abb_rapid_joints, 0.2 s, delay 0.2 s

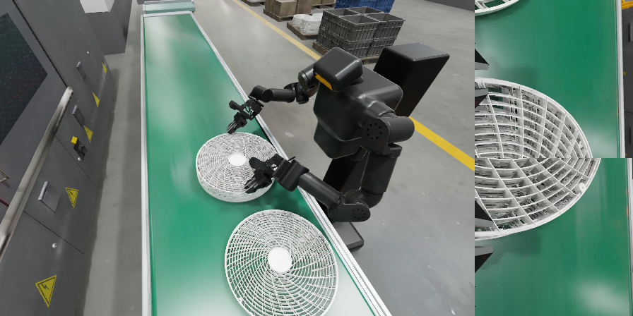R joints 25 -34 -24 -127 -56 61 -18, 389 -411 122, 69 -6 -72, -9 -100 0, 19. L joints -12 22 -39 -118 71 48 71, 428 47 124, 70 -6 -72, -8 -100 0, 19. Camera 655 615 973, -20 -66 -72, -95 30 0
T_ROB_R: MoveAbsJ [25.4,-34.2,-24.0,-126.8,-56.2,60.6,-18.4], vmax, fine, tool0;
T_ROB_R: g_MoveTo 19.0;
T_ROB_L: MoveAbsJ [-11.8,22.1,-39.4,-118.2,70.8,47.6,70.6], vmax, fine, tool0;
T_ROB_L: g_MoveTo 18.9;

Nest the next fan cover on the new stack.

T_ROB_R: MoveAbsJ [25.6,-34.2,-23.1,-126.0,-55.1,59.3,-17.7], vmax, fine, tool0;
T_ROB_R: g_MoveTo 17.8;
T_ROB_L: MoveAbsJ [-11.5,22.3,-39.9,-117.4,69.7,46.9,69.5], vmax, fine, tool0;
T_ROB_L: g_MoveTo 18.1;
